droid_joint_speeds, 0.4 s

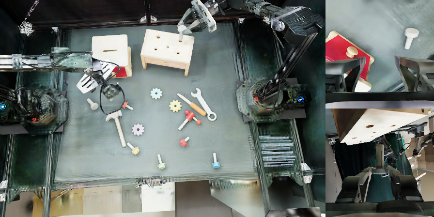R joints -68 10 24 81 84 -112, 245 -133 215, -38 90 -21, -92 -35 20, 31. L joints 10 -8 33 7 68 56, 81 206 111, 10 6 -99, -66 75 -2, 51. Camera -308 -23 995, 29 -2 -96, -6 -100 0

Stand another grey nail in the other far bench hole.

[-0.01, 0.07, 0.01, 0.00, 0.00, -0.08, 1.00, 0.00, 0.00, 0.00, 0.00, 0.00, 0.00, 0.21]
